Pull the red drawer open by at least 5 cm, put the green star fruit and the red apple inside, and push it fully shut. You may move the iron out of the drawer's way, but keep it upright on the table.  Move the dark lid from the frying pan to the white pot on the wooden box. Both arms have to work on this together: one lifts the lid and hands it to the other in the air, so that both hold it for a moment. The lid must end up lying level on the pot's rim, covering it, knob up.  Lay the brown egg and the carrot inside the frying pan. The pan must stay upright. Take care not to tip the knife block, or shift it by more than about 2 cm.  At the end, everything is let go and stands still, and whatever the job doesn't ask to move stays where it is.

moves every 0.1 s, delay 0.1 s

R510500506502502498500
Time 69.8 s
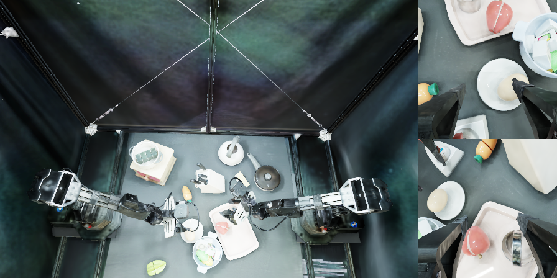C563 R524781313430569515553536577060 L489787301569573501508494400059

R521500513504504497500
R538498524507507495486
R552497532509510492486
R560498537508513490492
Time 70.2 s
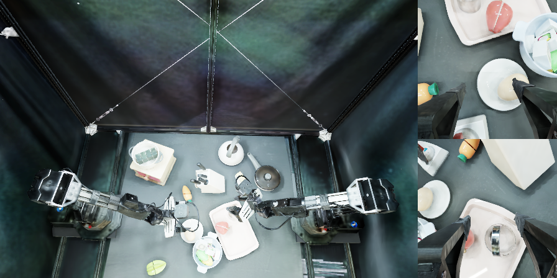C563 R534781319434571524559529576050 L489787301569573501508494400059

R562499537507514489500
R562500537504516488500
R563500536502518488500
R562501535499520487500
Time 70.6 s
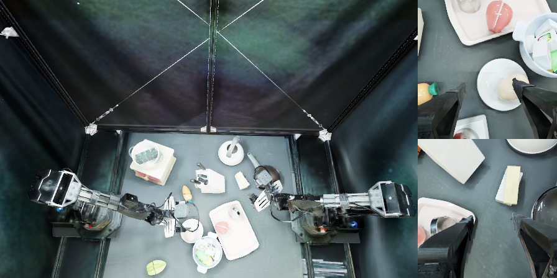C563 R555780332450576541574514565046 L489787301569573501508494400059

R561501534497522487500
R547501526496519489500
R534501517496514492500
R515500508497507496500
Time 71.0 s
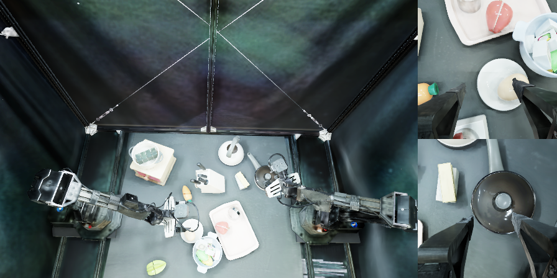C563 R575780344473584548590503544046 L489787301569573501508494400059

R503498503499503499500
R497497501
R496497501
R495497501
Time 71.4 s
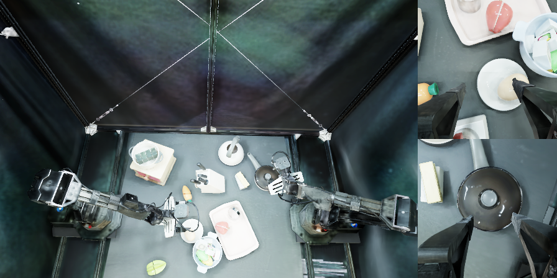C563 R579781345478585548592501540046 L489787301569573501508494400059

R495497501
R496498501
R497499500
R498499500
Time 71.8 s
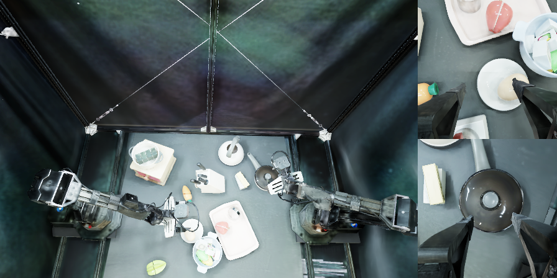C563 R578780345477585548592502540046 L489787301569573501508494400059

hold
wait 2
R499506502
R498510505
R498521511
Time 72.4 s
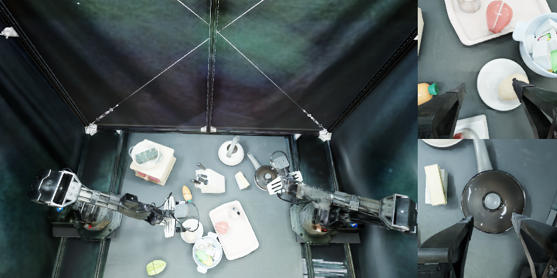C563 R577780346476585548591502541046 L489787301569573501508494400059

R499530516
R500531516
R500528513
R501519509
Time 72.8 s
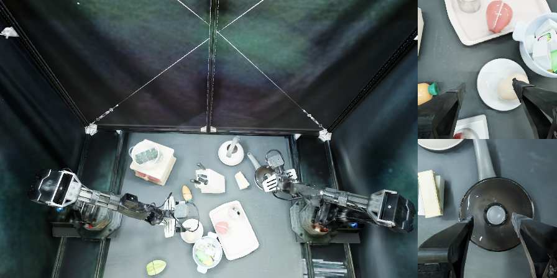C563 R574789351476584548591502541046 L489787301569573501508494400059

R503513505
R505507502
R505505500
R506504499
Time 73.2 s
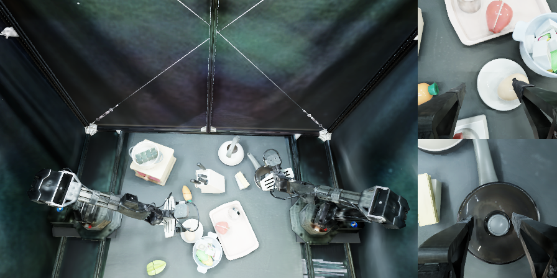C563 R573792353476584548591502542046 L489787301569573501508494400059

R506503499
R506503499
R506503499
R505502499
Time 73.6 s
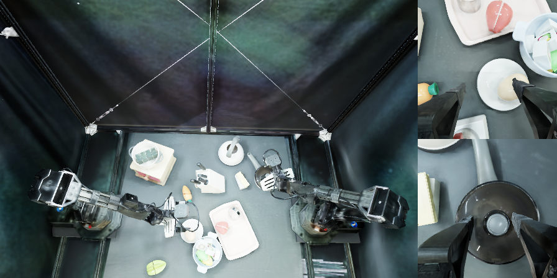C563 R574793353477585548591502542046 L489787301569573501508494400059

R503500500
R502500500500500500466
R501500500500500500466
R500500500500500500480
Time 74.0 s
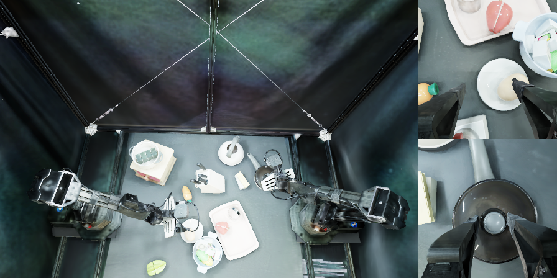C563 R575793353477585548591502541029 L489787301569573501508494400059

R500500500500500500487
R500500500500500500487
R500500500500500500487
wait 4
R499492500500499500490 L497494503507500501492
R498484500501498500490 L494489506515501502492
R486469499502494501490 L491476508526502503500
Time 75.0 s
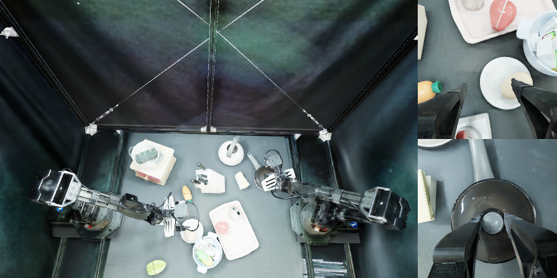C563 R575792352477585547591501541026 L488788303567574506510499400054

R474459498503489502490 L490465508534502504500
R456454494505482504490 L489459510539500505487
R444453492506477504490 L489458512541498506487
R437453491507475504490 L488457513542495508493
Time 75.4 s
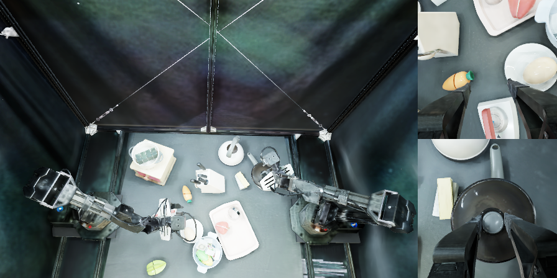C563 R567780351469583547584500555026 L482779307560572536507540408043

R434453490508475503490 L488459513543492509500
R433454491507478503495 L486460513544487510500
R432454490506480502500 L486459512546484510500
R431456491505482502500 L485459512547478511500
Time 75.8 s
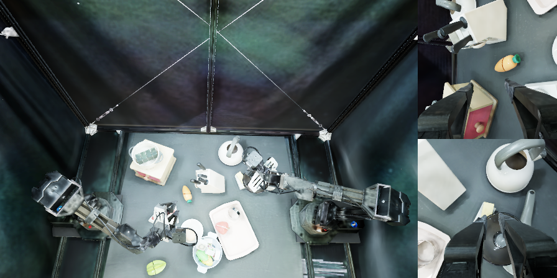C563 R546765348455578543564495577013 L477767313544550575506581442040

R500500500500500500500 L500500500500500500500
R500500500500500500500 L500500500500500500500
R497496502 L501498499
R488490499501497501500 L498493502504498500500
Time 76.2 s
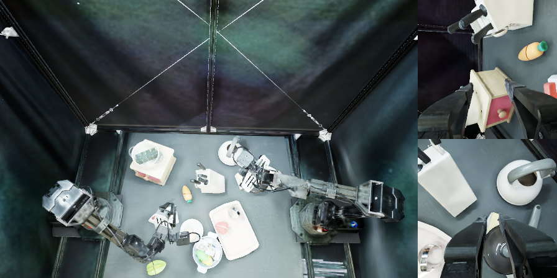C563 R539762348454579541559492581013 L475764314534537587503591460040

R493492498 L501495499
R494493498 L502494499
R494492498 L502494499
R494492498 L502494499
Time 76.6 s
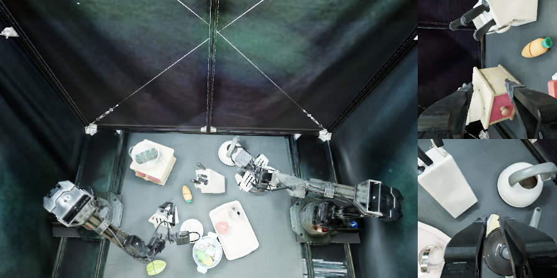C563 R538762348454579541558492581013 L474764315532536588503592461040

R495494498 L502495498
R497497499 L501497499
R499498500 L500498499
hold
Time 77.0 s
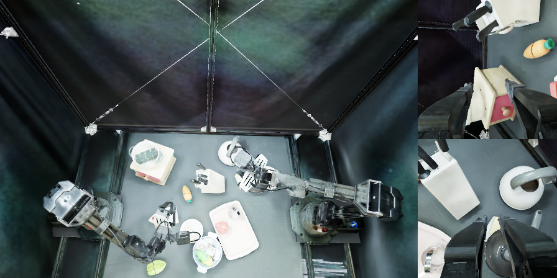C563 R537760347453578541557492582013 L474763315532535588504592462040

hold
R505502500500497498500
R510505500499494496500
R519511501497490492521
R528518502495487489521
R532522501493486490511
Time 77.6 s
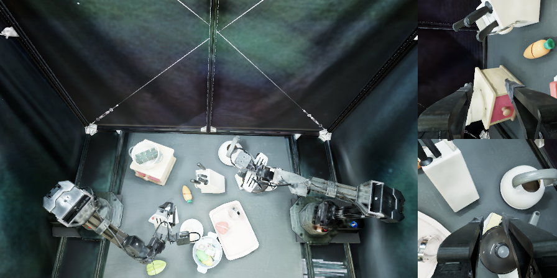C563 R540761347453581535546489588027 L475763315533535588504593462040

R533524500492486491500
R532523498492487494513
R532523497491487496513
R532523497491488500507
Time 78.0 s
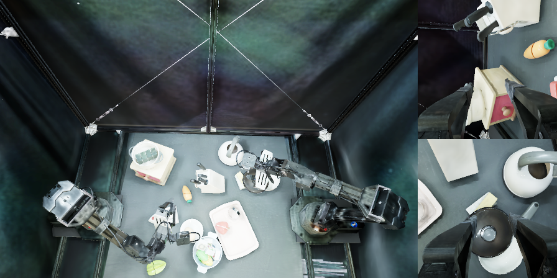C563 R551768348456588520524490597041 L474762315533535588504592462040

R532523497491490502500
R531522497492492505500
R530521496493494507500
R523518496494497507500
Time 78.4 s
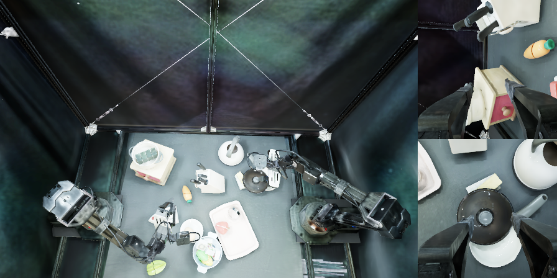C563 R561774348451587507507495600045 L474762315533535588504592462040

R516514496495500505500
R509510494495501503500
R505508494496501501500
R503506496496501500500
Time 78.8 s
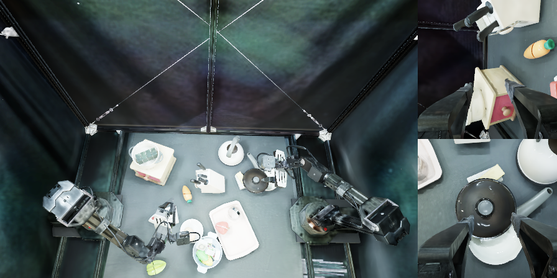C563 R566777348446584504504498600045 L474762315533535588504592462040

R503506496497501500500
R503506496497501499500
R502506496497501499500
R502505497
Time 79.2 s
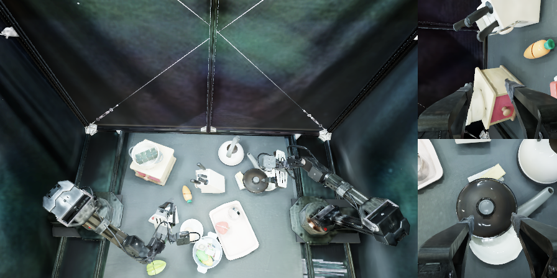C563 R566777348446584503504499600045 L474762315533535588504592462040

R501504497
R501502499
hold
hold
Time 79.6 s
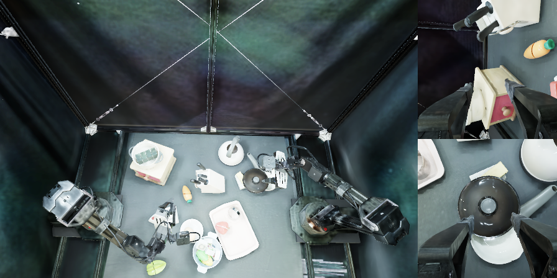C563 R567778347446584502505500600045 L474762315533535588504592462040

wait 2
R498508499
R497516499499501499500
R494524498
R491528497500500499500
R487527498
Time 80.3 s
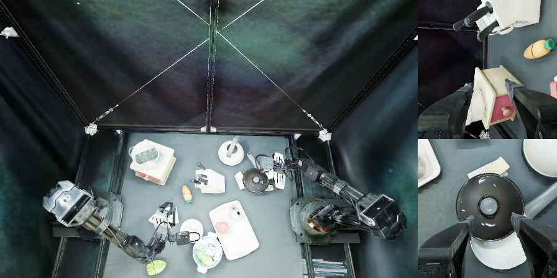C563 R566784347447585502508502600045 L474762315533535588504592462040

R485525499
R488518499
R491512500
R495505499
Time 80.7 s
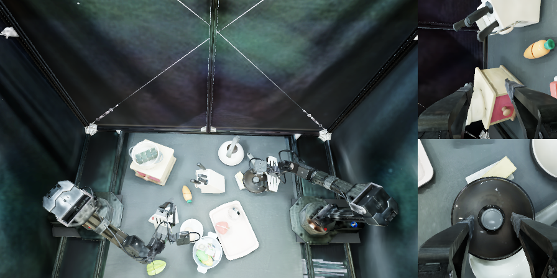C563 R561793347448585502508503600045 L474762315533535588504592462040

R498502498
R499500498
R499499498
R499499498
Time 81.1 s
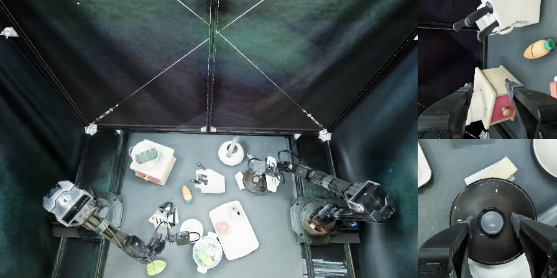C563 R561794347447585502509503600045 L474762315533535588504592462040

R499499498
R499499499
hold
R500499500501500500467
R500499500500500500467
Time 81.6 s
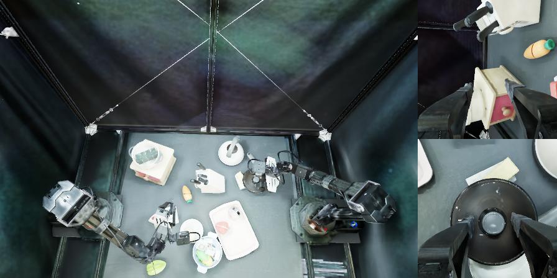C563 R561794347447585502507502600039 L474762315533535588504592462040

R500499500500500500480
R500500500500500500487
R500500501500501500487
R500500501500501500487
hold
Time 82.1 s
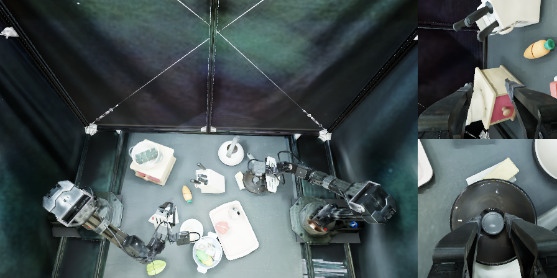C563 R561794347448585502507502600026 L474762315533535588504592462040

hold
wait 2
R498491500 L498495501506497501500
R497482500500499501490 L497490503511494502500
R485466501502495502490 L495481504521487505500
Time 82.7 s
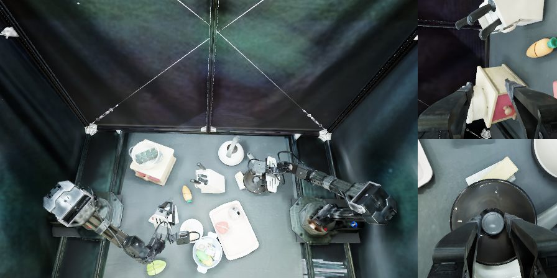C563 R561792347448585502508502600026 L474761315530532590505594466040

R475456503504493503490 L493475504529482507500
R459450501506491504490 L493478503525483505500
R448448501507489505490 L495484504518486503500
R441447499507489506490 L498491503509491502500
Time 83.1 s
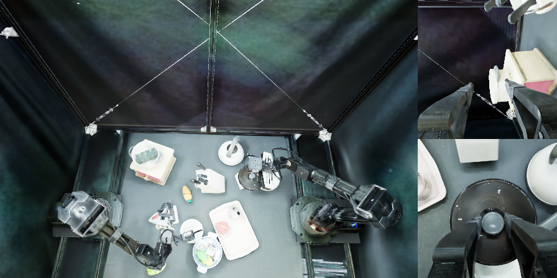C563 R551778346445584501501499600026 L471754316512506599502600494040

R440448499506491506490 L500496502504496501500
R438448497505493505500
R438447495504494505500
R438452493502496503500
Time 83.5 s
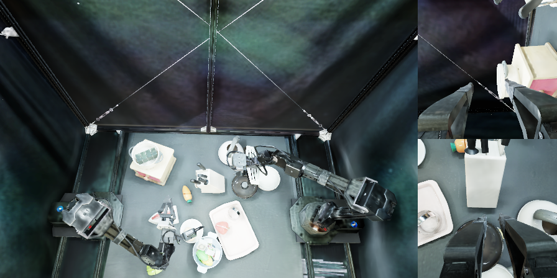C563 R531761345441580500492494599013 L471752316507500600501600500040

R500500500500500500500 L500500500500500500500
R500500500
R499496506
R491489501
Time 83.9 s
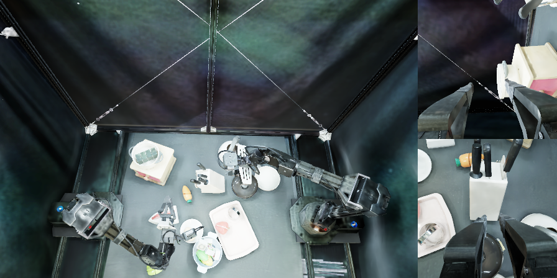C563 R525758344441581499491494599013 L471752316507500600501600500040

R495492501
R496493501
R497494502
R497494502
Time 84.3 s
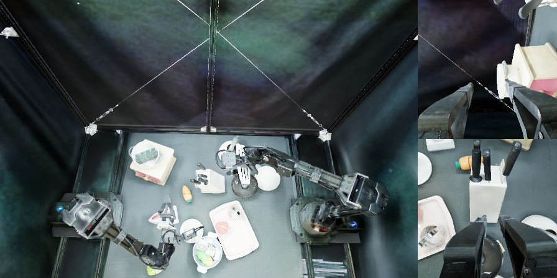C563 R524757344441581499491494599013 L471752316507500600501600500040

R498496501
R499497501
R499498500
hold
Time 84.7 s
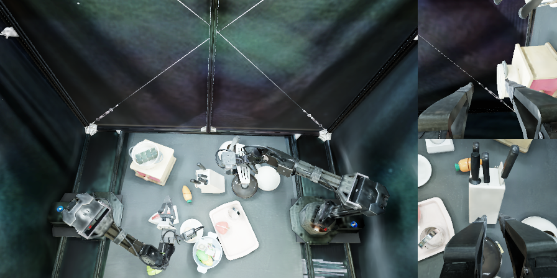C563 R523756344441580500491494599013 L471753316507500600501600500040

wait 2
R509507499499502497508
R520516498497504493508
R538532496495509486529
R552544495494513481525
R559549495495515478513
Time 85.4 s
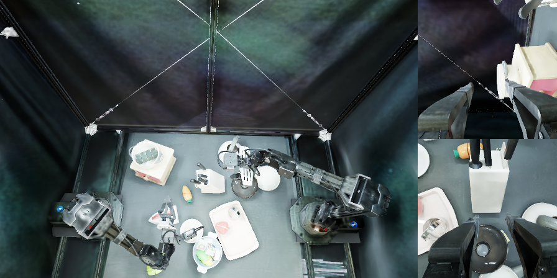C563 R530762343448586500498498600038 L471753316507500600501600500040

R561550496496515476500
R549540497497511480500
R537531497498507485500
R522518498499504491500
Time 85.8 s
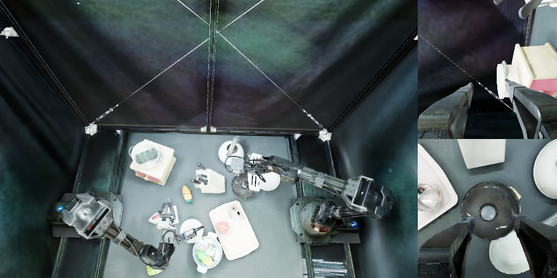C563 R547776342470595503515502599044 L471753316507500600501600500040

R513511499499502495500
R508506500
R507506499
R506506499
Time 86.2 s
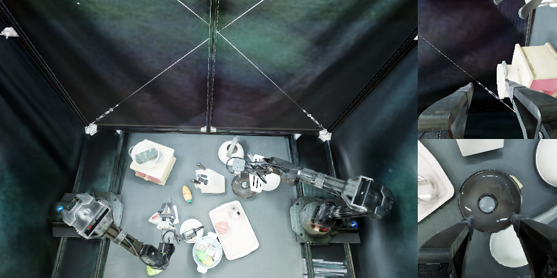C563 R550778342474597503517502599044 L471753316507500600501600500040

R506505499
R505504500
R503503500
R502502500
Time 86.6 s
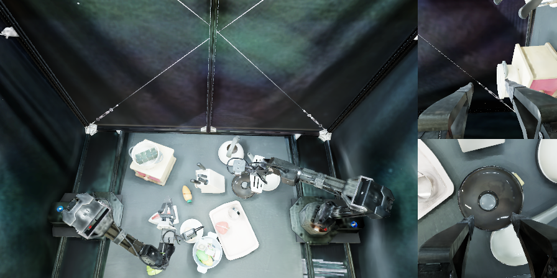C563 R551779341476597502517502599044 L471753316507500600501600500040

hold
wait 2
R499505498504500496494
R498509496508500493494
R495514492510499491500
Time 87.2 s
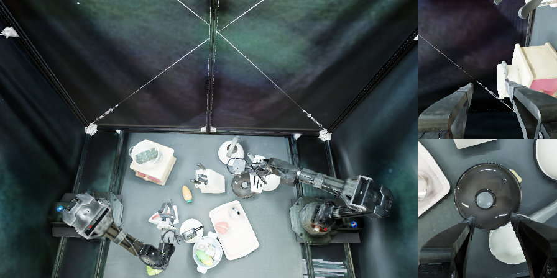C563 R552781342479598505519499598041 L471753316507500600501600500040

R494518492511498491500
R494520497507498494500
R495519501503498498500
R496520504
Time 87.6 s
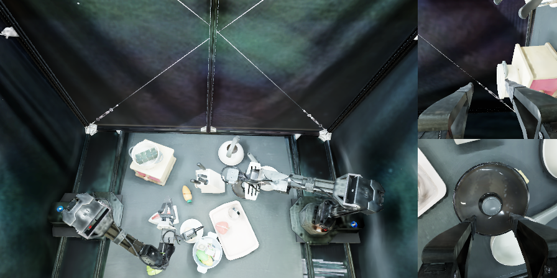C563 R550787340488598515517488598039 L471753316507500600501600500040

R496522504
R497517504
R498510503
R499505502
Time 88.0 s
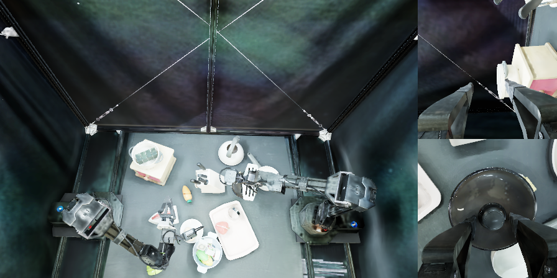C563 R549794341488598515517487598039 L471753316507500600501600500040

R500503501
hold
hold
hold
R501502501
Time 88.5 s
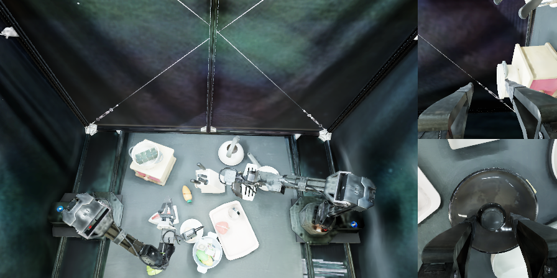C563 R548794341487598515517487598039 L471753316507500600501600500040

R501503501
R501503501
R502503500
R502503500
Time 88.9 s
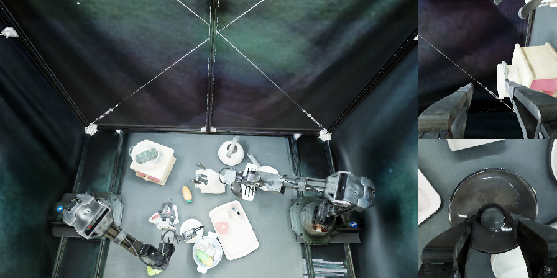C563 R548794341487598515517487598039 L471753316507500600501600500040

R502503500
R502503500500500499473
R502503500500500499473
R503503500500500499484
R503503500500500499487
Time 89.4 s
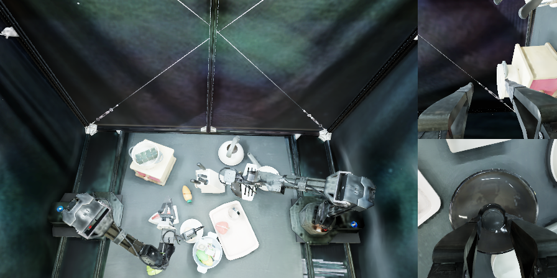C563 R548794341486598515517487598026 L471753316507500600501600500040

R503503500500500498487
R503503500500500498487
R503503500
R503503500
R503503500
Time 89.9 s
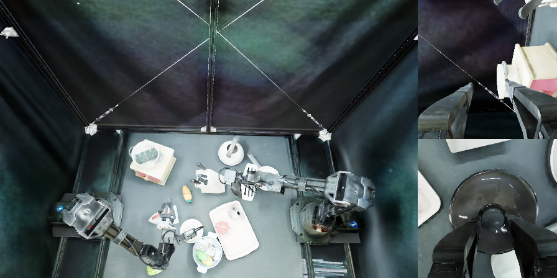C563 R548794341486598516517487598026 L471753316507500600501600500040

R503503500
R503503500
R503503500
R503503500
R503503500
R503503500
R503503500
R503503500
R503503500
R503503500
R502499500498500501490
R502495500495500503490
R501488499492501506490
R500483499490501508490
R498483499492501507490
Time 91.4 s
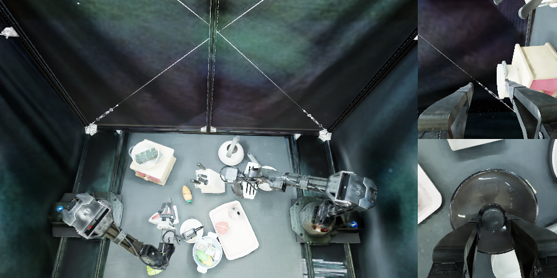C563 R549793341483598509518494598026 L471753316507500600501600500040

R495484499494500507490
R494488498498499505490
R494490500500499504490
R495492499
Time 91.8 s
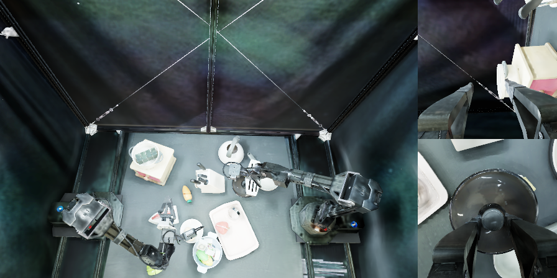C563 R549791341479598503519501598026 L471753316507500600501600500040

R495493499
R495493500
R495493500
R496495500
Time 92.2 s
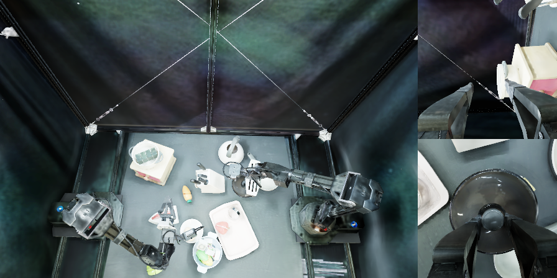C563 R549790341478597503519501598026 L471753316507500600501600500040

R496496500
R497497500
R498498500
R498499500
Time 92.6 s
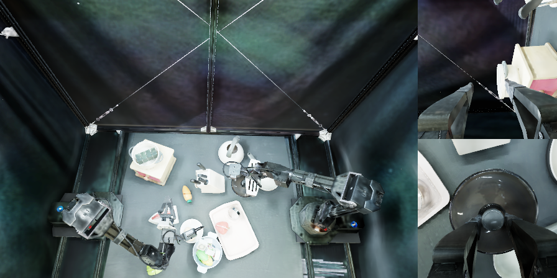C563 R548789341477597503518501598026 L471753316507500600501600500040

hold
hold
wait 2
R494491498500500501490 L506500492500501501500
R488482497501499502490 L512500484501502501500
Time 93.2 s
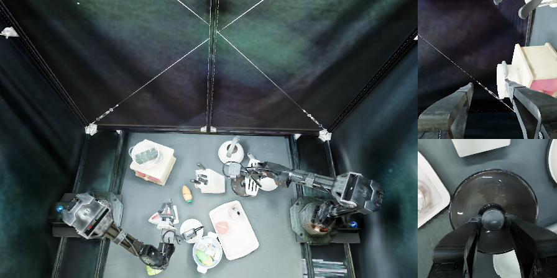C563 R548788341476597503518501598026 L471752316507500600501600499040

R479468495501498504490 L521500470501504501500
R472458493502497506490 L528500458501506502500
R468453493502498506490 L524499461501505501500
R467452492502498505490 L518500470500504500500
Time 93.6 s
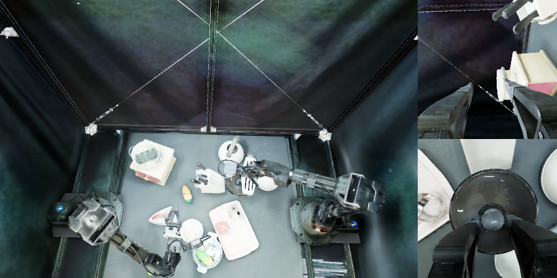C563 R540777339471596504514500599026 L479752307511500599500600500040

R465453492501498504490 L509500483
R463455492501498504490 L503500491
R460459491 L501500495
R458462491500499501490 L500500496
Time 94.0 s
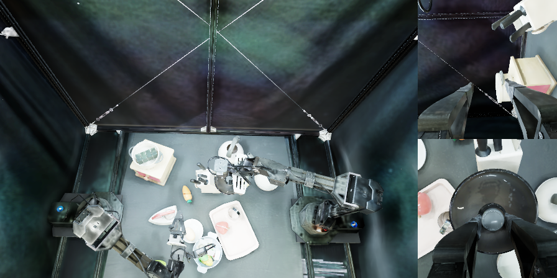C563 R527760336465594505511499599026 L482752303513501599501600499040

R455469490499499499490 L500500496
R452473490 L500500496
R450483489498501496490 L500500497
R448488489498502495490 L500500497
